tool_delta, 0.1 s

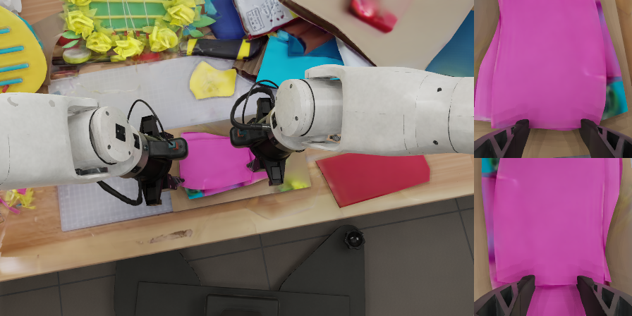R 22 866 208, -36 93 -5, -13 0 99, 35. L -115 864 186, 37 93 3, 9 0 -100, 40. Camera 893, -1 97 23, 100 1 0

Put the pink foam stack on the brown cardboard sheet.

R500499499500501500499 L507498503500501501499
